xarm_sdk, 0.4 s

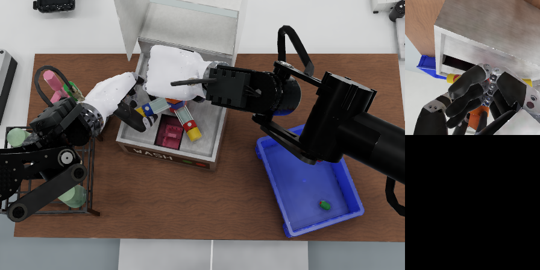R 448 83 200, -8 15 -99, 19 97 14, 36, tips -56 110 186, -63 170 204, -63 120 151, -83 124 141, -103 129 132. L 427 120 171, -2 -78 -63, 97 13 -20, 25, tips 36 114 188, 39 176 198, 43 127 147, 64 131 139, 85 135 132. Camera 159 4 976, 26 3 -96, 2 -100 -3
right.set_servo_cartesian([448.1, 82.9, 199.6, 172.1, -6.0, 169.5])
right.set_gripper_position(332)
right.move_thumb(-56.1, 110.0, 186.4)
right.move_index(-62.5, 169.7, 203.8)
right.move_middle(-63.1, 119.7, 150.6)
right.move_ring(-83.3, 124.4, 140.8)
right.move_little(-103.3, 129.4, 131.8)
left.set_servo_cartesian([427.3, 120.5, 170.7, -162.7, 48.7, 110.8])
left.set_gripper_position(233)
left.move_thumb(35.9, 114.2, 187.9)
left.move_index(38.6, 176.3, 198.3)
left.move_middle(43.0, 126.7, 146.7)
left.move_ring(64.4, 131.5, 139.5)
left.move_little(85.4, 135.1, 132.3)

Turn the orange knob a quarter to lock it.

right.set_servo_cartesian([448.0, 82.4, 200.2, 172.0, -5.7, 153.0])
right.set_gripper_position(0)
right.move_thumb(-56.1, 109.9, 186.4)
right.move_index(-62.5, 169.9, 203.8)
left.set_servo_cartesian([426.1, 119.4, 171.2, -163.0, 48.5, 112.5])
left.set_gripper_position(1)
left.move_thumb(35.9, 113.5, 187.9)
left.move_middle(43.0, 126.7, 146.6)
